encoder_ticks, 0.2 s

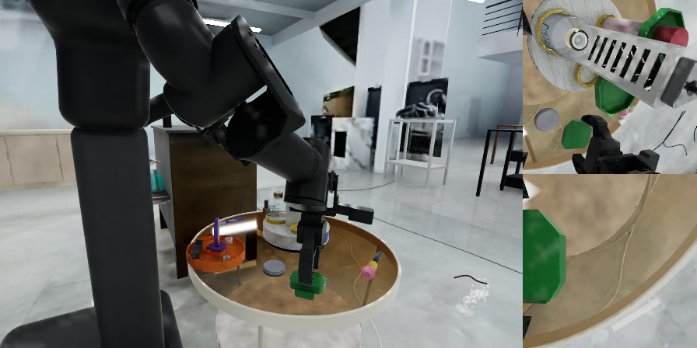R joints -20 -31 44 -71 -119 17 -72, 341 -266 12, -11 -11 -99, -71 -69 15, 94. L joints 8 30 -18 -135 52 67 10, 317 24 236, 39 -61 -69, -59 -74 33, 94. Camera -2 -698 377, 44 87 -21, 89 -45 1
1817,1698,2552,1245,689,2245,1234,94,2138,2385,1838,512,2635,2811,2160,94

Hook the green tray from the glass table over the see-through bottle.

1814,1702,2554,1256,687,2251,1238,62,2138,2385,1838,512,2635,2811,2160,94
